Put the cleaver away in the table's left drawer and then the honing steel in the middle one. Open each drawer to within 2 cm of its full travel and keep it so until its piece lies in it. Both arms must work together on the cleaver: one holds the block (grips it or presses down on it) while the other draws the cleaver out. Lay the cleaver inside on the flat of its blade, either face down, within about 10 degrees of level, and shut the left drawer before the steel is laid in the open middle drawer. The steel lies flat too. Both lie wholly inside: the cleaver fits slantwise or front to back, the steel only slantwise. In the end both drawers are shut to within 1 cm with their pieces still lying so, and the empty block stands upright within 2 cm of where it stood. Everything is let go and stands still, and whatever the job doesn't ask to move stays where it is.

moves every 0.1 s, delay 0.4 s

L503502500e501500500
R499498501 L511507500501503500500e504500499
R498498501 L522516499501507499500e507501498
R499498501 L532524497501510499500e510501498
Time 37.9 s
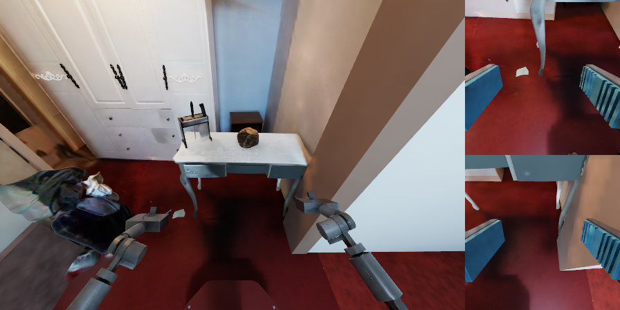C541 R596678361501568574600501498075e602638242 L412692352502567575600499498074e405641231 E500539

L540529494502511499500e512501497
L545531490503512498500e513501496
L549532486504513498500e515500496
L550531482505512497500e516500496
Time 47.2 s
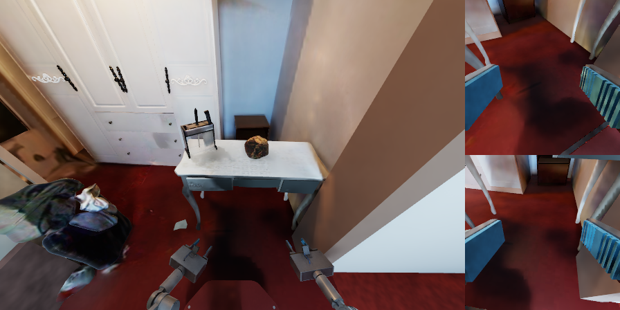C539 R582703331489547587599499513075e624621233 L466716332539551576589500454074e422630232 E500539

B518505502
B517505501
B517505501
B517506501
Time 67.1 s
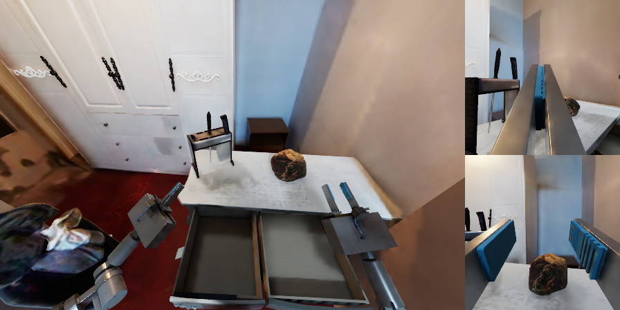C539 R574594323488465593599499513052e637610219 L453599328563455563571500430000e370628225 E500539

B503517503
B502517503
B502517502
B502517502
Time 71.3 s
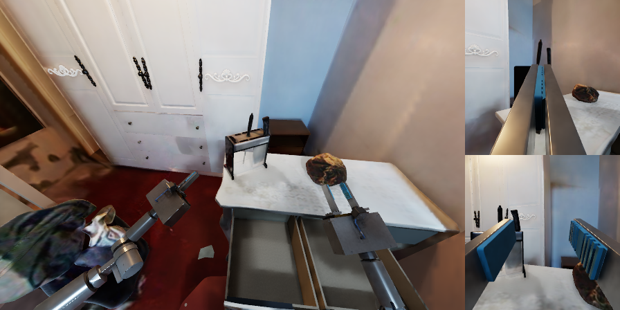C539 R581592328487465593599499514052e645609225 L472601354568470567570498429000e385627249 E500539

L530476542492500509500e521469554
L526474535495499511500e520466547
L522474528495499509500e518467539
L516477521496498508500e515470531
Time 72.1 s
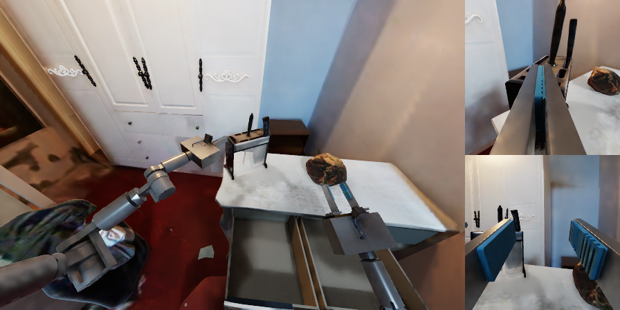C539 R581592329487465593599499514052e645609225 L495586390571506571571499429000e401607290 E500539

hold
hold
hold
R498500502500499500500e500501502
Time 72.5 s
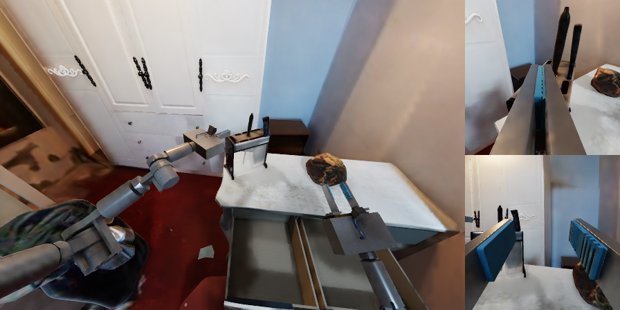C539 R581592329487465593599499514052e645609225 L497583392570509571571500430000e403602295 E500539

R491501510502497499500e496505508
R482502520505495498500e491512518
R475501530506493498500e486515527
R470501540506492498500e482516535
R467501549505491497500e478515542
R465499557503491496500e476511548
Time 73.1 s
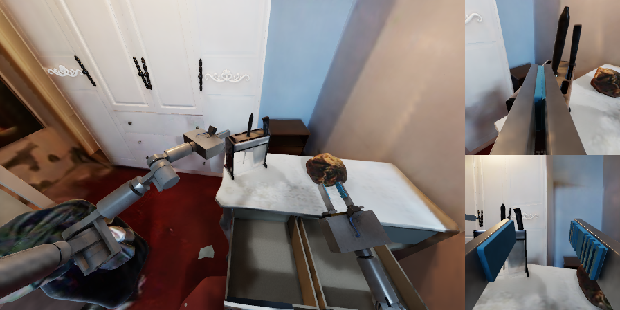C539 R578593332483464592598499517052e643610228 L497583392570509571571500430000e403603295 E500539

R466497563502492495500e474506553
R468494565500493495500e473500554
R472491565499495496500e473494552
R477488561498497497500e474489549
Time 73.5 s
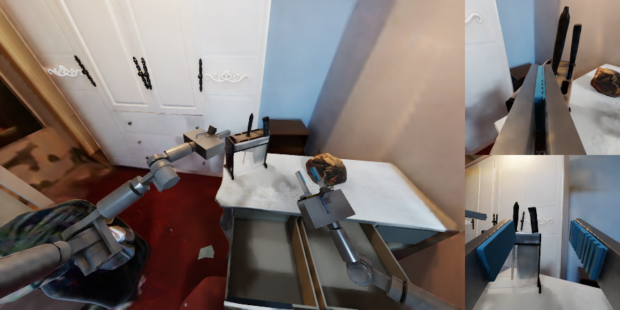C539 R564595351470459586595493530052e635616244 L497583392570509571571500430000e403602295 E500539

R481487554496498497500e477486542
R485488545496498497500e481486534
R490489533497499498500e485488525
R494492518e491492514
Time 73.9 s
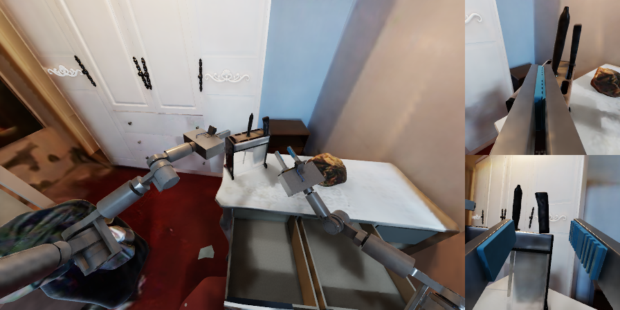C539 R551593383460463584591488539052e623615268 L497583392570509571571500430000e403602295 E500539

R497497506e497497506
hold
hold
hold
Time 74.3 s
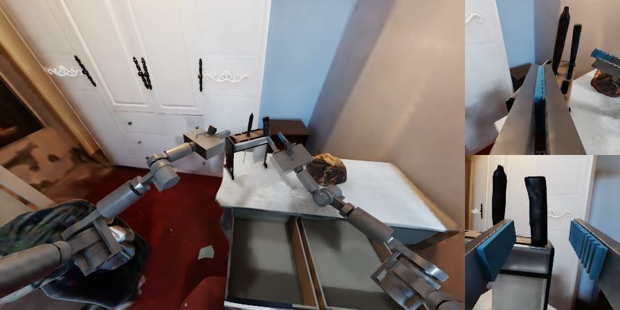C539 R546588397457468585590488541052e616611279 L497583392570509571571500430000e403602295 E500539

hold
R497500504 L504504503
R494500508 L508508506
R493498508 L508507506
R494499507 L507506506
R494499506 L507506505
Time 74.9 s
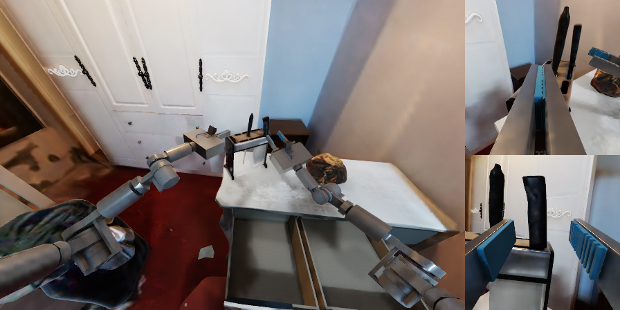C539 R546589398457469585590488541052e615610281 L497584393569509571572500430000e404602295 E500539

R495499505 L507505504
R496500505 L506505504
R497500506 L504505504
R497500505 L504505503
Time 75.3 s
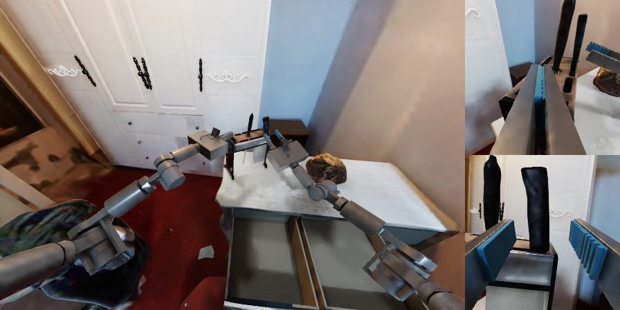C539 R543588402458468585591488541052e612608284 L501588396570510571572499430000e407602295 E500539

R497500504 L504504502
R497500504 L503504502
R498500504 L503503502
R498500503 L502503502
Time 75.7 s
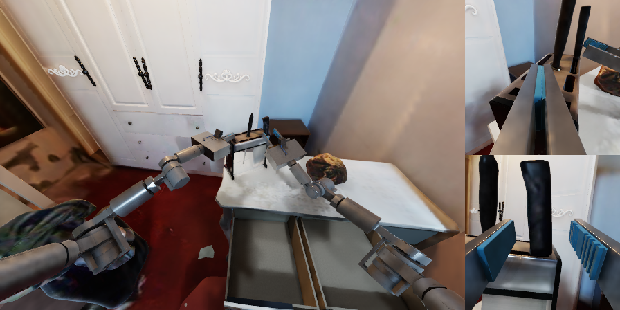C539 R542588404458468585591488541052e610607286 L503590397570510571572500430000e410602295 E500539

R498499503 L500504501
R499500503 L500504500
R499500503 L501503500
R498500503 L501504500
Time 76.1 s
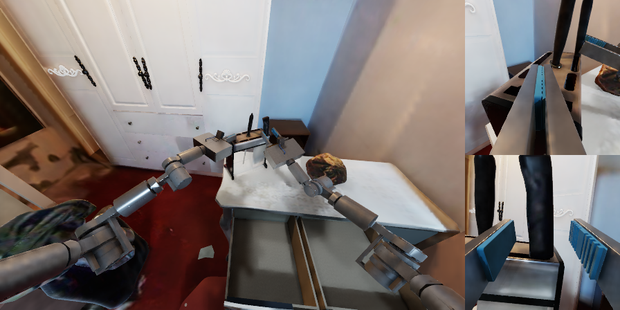C539 R541588406458468585591488541052e608606287 L504591398570509571572500430000e411602295 E500539

R498500503 L500504500
R499500503 L500504500
R498500502 L500504500
R498500502 L500504501
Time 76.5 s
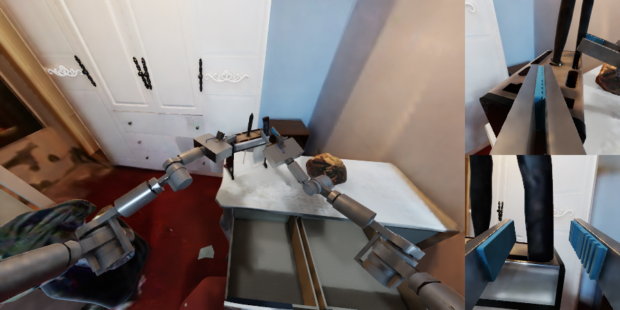C539 R541588407458468585591488541052e607605288 L504593398570509571572500430000e411603295 E500539

R499500503 L500505501
R499500503 L500506500
R499500502 L500504500
L500503500
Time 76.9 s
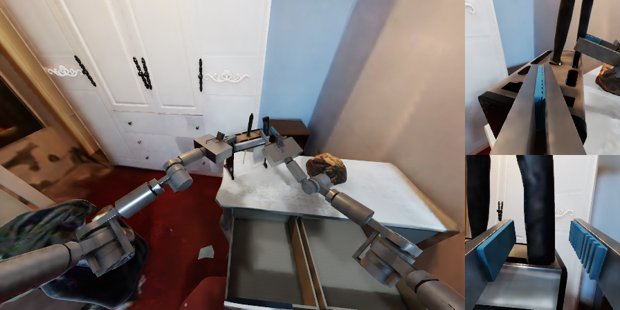C539 R540588408458468585591488541052e606604289 L504593398570508571571500430000e412603295 E500539

L500503500
L500503500
L500503500
L500503500
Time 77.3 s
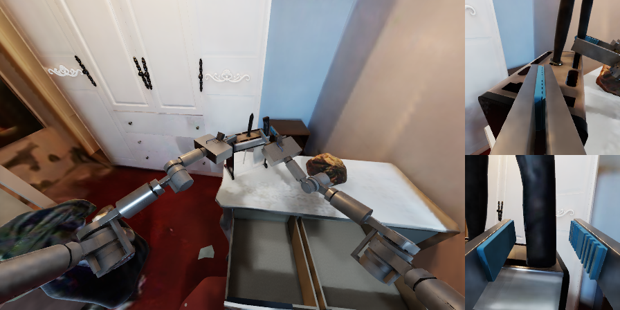C539 R540588409458468585591488541052e605604290 L504593398570507571571500430000e412603294 E500539

L500503500
L500503500
L500503500
R500500500500501500460 L500503500
R500500500500501500460 L500503500
R499499500500500500472 L500503500
R500500500500500500475 L500503500
R501501500500500500475 L499503500
R500501499500500500475 L499503500
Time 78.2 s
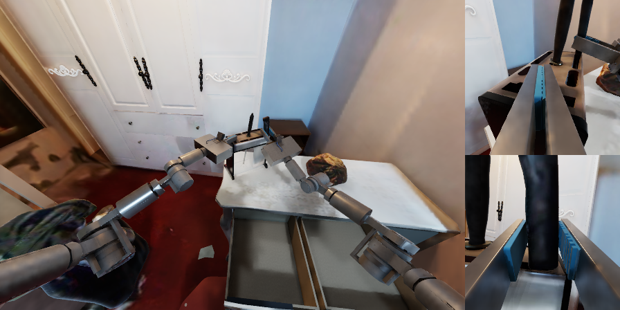C539 R539588409458468585591487540026e605604290 L504593398570507571571500430000e412603294 E500539

R499486500 L500503500
R500472500 L500503500
R500459499 L500502500
R501451500 L500503500
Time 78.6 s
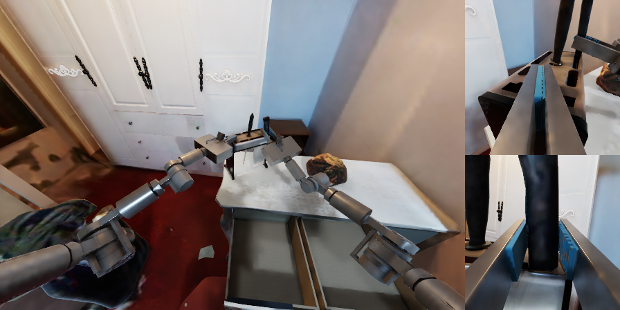C539 R539588409458468585591487540026e605604290 L504593398570507571571500430000e412603294 E500539

R501446500 L500503500
R501445500 L500502500
R500445500 L500503500
R500444499 L500503500
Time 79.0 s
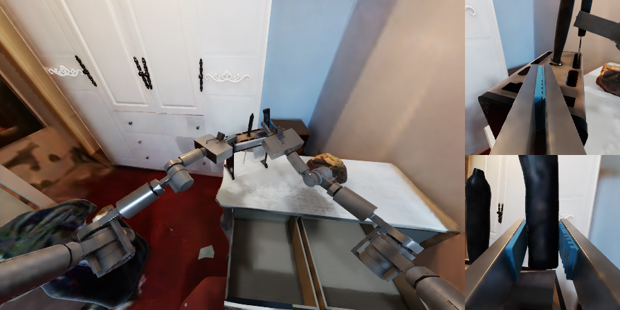C539 R538573409457469585590487541026e606602291 L505593398570507571571500430000e412603294 E500539

R500443499 L500503500
R499445499 L500503500
R501460495 L500502500
R503475492 L500502500
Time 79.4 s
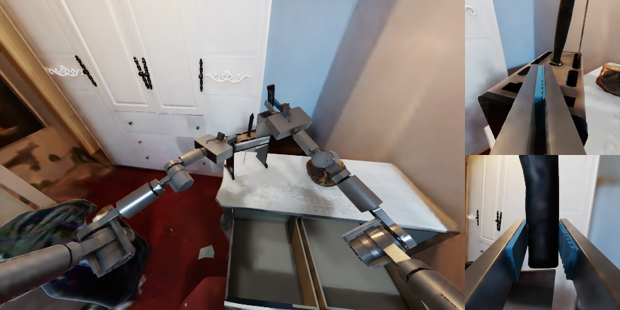C539 R539552409458469585591487540026e602600294 L505593398570507571571500430000e412603294 E500539

R511476477 L500503500
R518471462 L500503500
R517474464 L500503500
R514479470e511498501 L500503500
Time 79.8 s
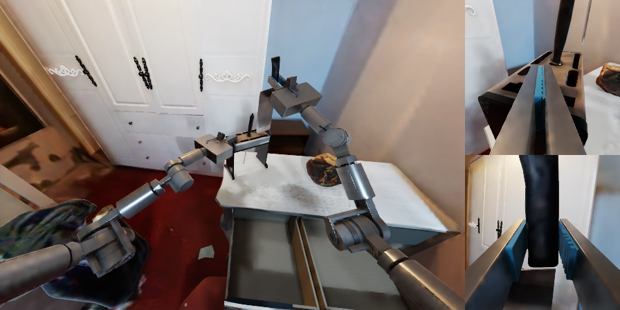C540 R538530408457470585590487541026e588595297 L503590398570507571571500430000e411601295 E500539

R508489484e511498501 L500503500
R503497497 L500502500
L499502500
L499503500
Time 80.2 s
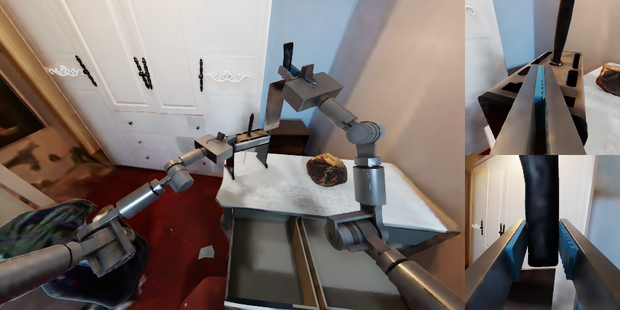C540 R544518392457469585590489542026e588596297 L504590398570507571571500430000e411601295 E500539

L500503500
L500503500
L500502500
L500502500
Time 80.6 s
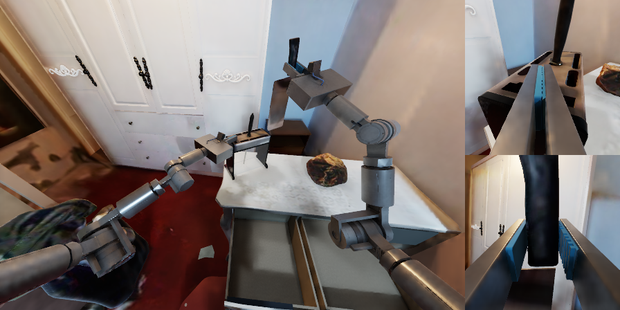C540 R545517392458469585591488540026e590596297 L504590398570507571571500430000e410601295 E500539

L498494499
L497485499
L480475492500500501540
L464468484500500501540
L458470483500500501535
L458471483500500500516
L465476486
L472481489
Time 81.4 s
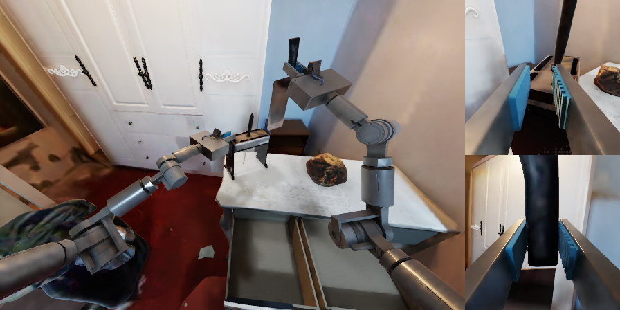C540 R545517392458469585591488541026e590596297 L497584396570509571571500430030e404599296 E500539

L476484491
L478485492
L488492495
L497498499
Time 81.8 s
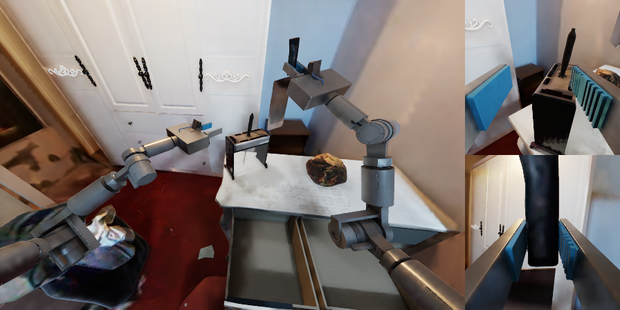C539 R546520392458469585591488541026e591598297 L483575389570509571571500430055e388597294 E500539

hold
hold
hold
R497507498498499499490e502502499
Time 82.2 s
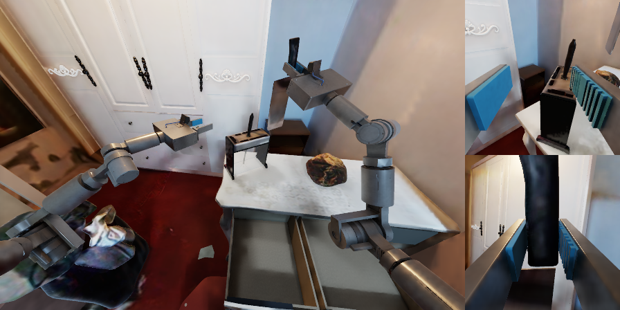C540 R545517392458469585591488541026e590596297 L474567386570509571571500430055e379591293 E500539

R487529493494497496490e507509494
R474558486489495492490e513518487
R463586477484493489490e518524480
R458609464479492486490e521527474
R458627449475491484490e523528469
R463635433473490484490e524527465
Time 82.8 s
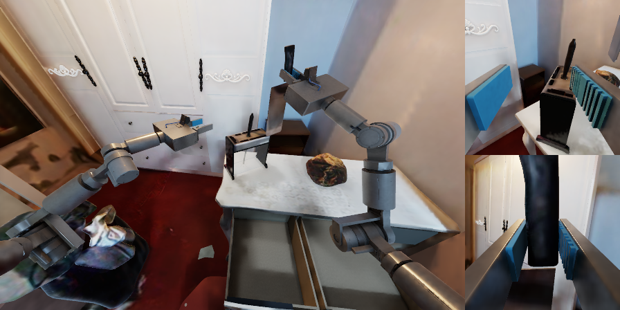C540 R541526389454476585589487544026e592599295 L474567386570509571571500430055e379591293 E500539

R472634420472491485490e523524464
R483621413473492486490e520520465
R492600416476493487490e516515470
R499572431481495490490e512510477
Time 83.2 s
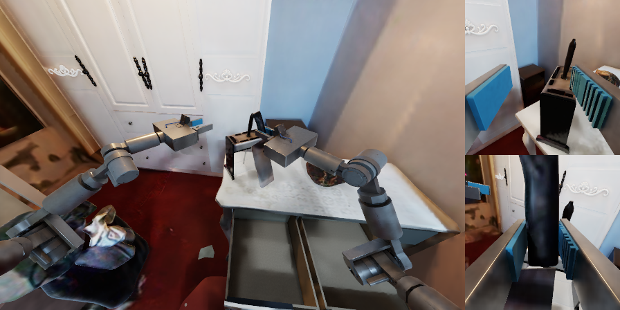C540 R521583366441522577577488563026e602611282 L474567386570509571571500430055e379591293 E500539

R501540458489497494490e508505486
R501514485497498498490e504502494
R501502498
hold
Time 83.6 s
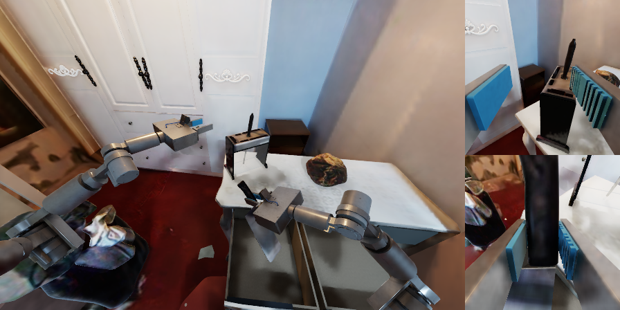C540 R516623334440555559569498572026e609617270 L474567386570509571571500430055e379591293 E500539

hold
hold
R500507499498500498490
R501513499497500497490
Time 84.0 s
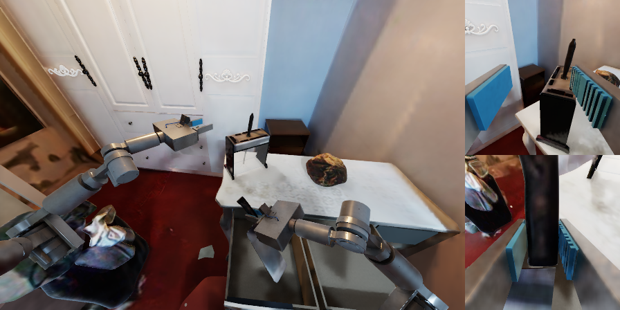C540 R516630326441560554568500574026e611619267 L474567386570509571571500430055e379591293 E500539

R501514498497500497490
R501513498497500496490
R501514498497500496490
R501514498497500497490
R501514498496499496490e502494509
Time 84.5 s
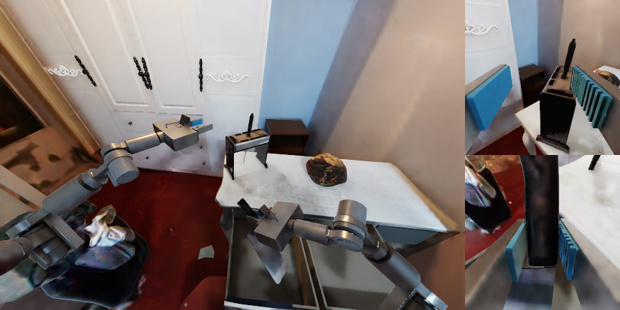C540 R517633326443564552568500574026e610618268 L474567386570509571571500430055e379591293 E500539

R501511499497499497490e503493510
R500510500498500497490
R501514499497500496490
R501514498496500497490
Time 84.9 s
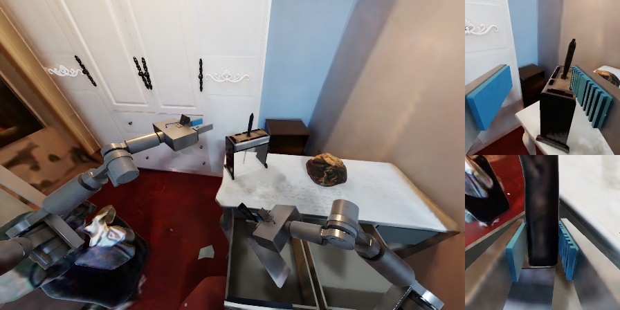C540 R517640325447570548567500574026e609618269 L474567386570509571571500430055e379591293 E500539

R501514499497500497490
R501514499497499496490e499495508
R501514498497499496490e499494509
R501513499497500496490
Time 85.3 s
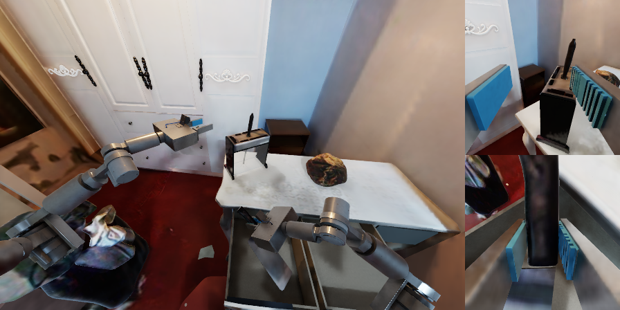C540 R518646325451575545567500574026e609616272 L474567386570509571571500430055e379591293 E500539

R501511499497500497490
R500511499497500497490
R500514499497500496490
R500514499497499497490
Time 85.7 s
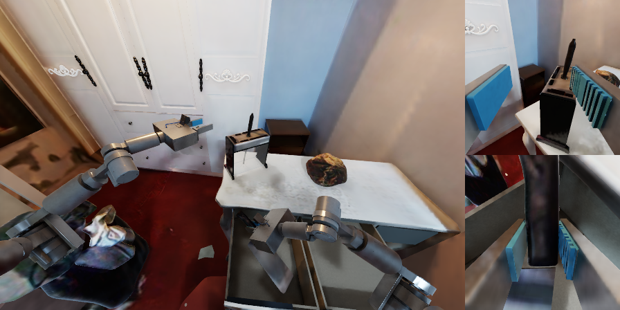C540 R519652324455580541567499574026e608615274 L474567386570509571571500430055e379591293 E500539

R501513499497499497490
R501514499496500496490
R500514499496500496490e495495508
R500513499497500496490e496496507
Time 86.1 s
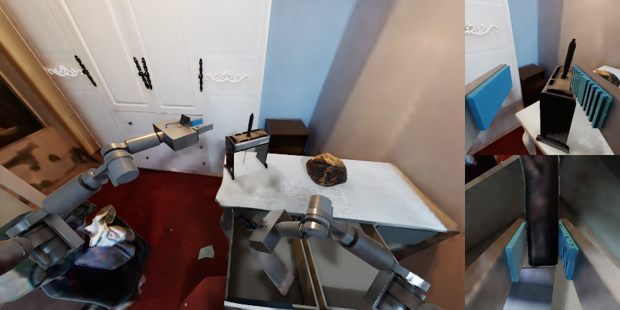C540 R519657324458583537566500575026e606615275 L474567386570509571571500430055e379591293 E500539

R500511499498500497490
R500511499497499497490
R501513499496499496490
R500514499497500496490
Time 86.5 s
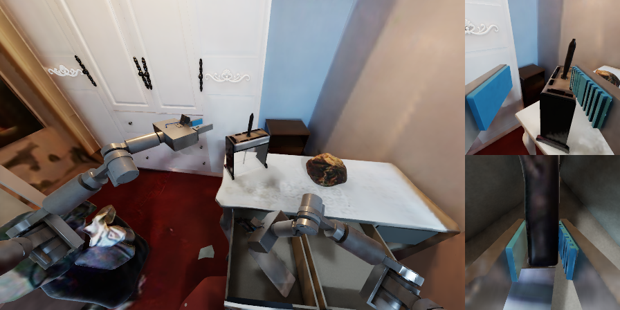C540 R519663323463587533566500575026e604614277 L474567386570509571571500430055e379591293 E500539

R500514499497500496490
R500514499496499496490
R500513499496499496490
R500512499497500496490
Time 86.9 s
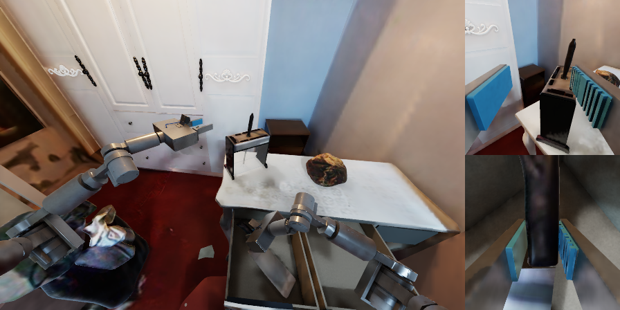C540 R519669323468591528566500575026e601613279 L474567386570509571571500430055e379591293 E500539

R500511499497500497490
R500511499497499497490
R500508500
R500506500
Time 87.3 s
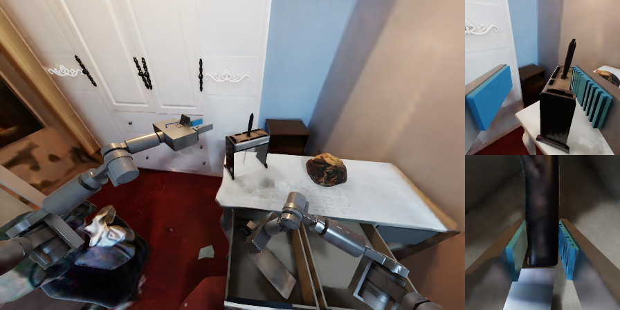C540 R520675323474594523566500576026e597613281 L474567386570509571571500430055e379591293 E500539

R500503500500500500515
R500501499500500500515
R500501499500500500507
hold
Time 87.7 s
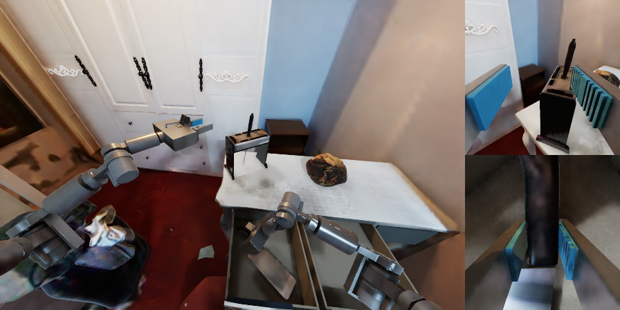C540 R520678323476595520565500576026e595612281 L474567386570509571571500430055e379591293 E500539

hold
hold
R501488500
R501476500
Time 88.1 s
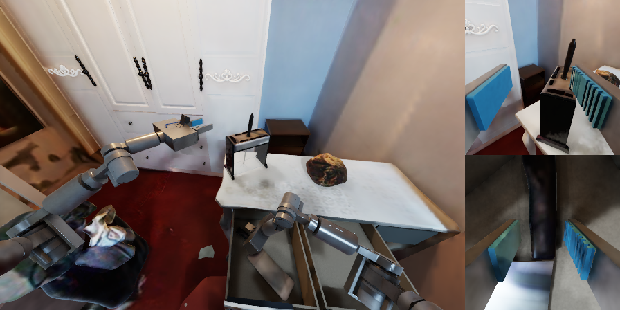C540 R520678323476595520565500576042e595612281 L474567386570509571571500430055e379591293 E500539

R503477495501500501460
R505482489502499502460
R513478475504498505484
R519472463505498508500
R523472460505498508500
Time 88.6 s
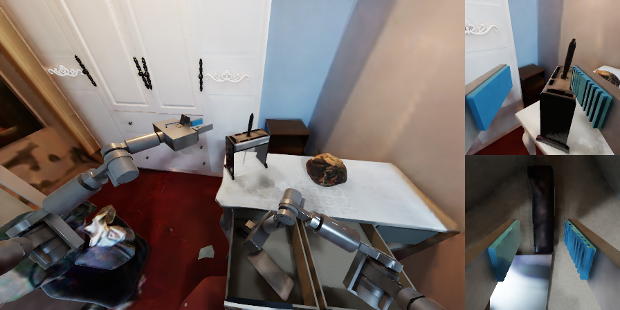C540 R519672322475595521565500576029e596611282 L474567386570509571571500430055e379591293 E500539

R522471460506497507500
R522471459506497507500
R522471459506497508500
R513485478503499504500
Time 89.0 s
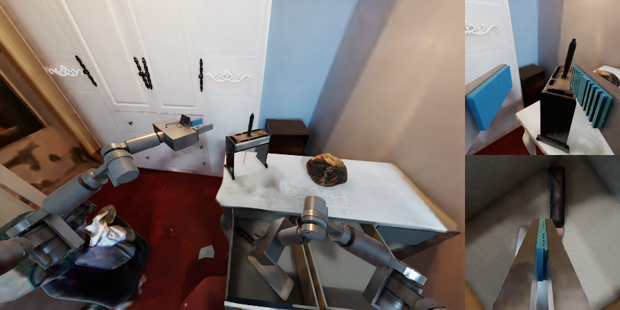C540 R526658308464590526562502578000e610614274 L474567386570509571571500430055e379591293 E500539

R504498496
hold
hold
hold
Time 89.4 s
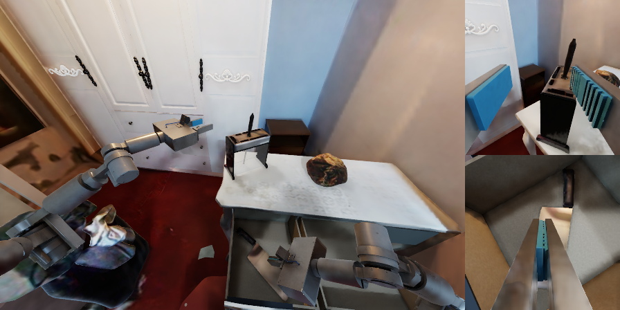C540 R534648293455584531559502581000e622615264 L474567386570509571571500430055e379591293 E500539

R503500494501499501500
R505500489
R507501488501500502500
R506500488501500503500e490517427
R506502484499501503500
R507499487502499502500
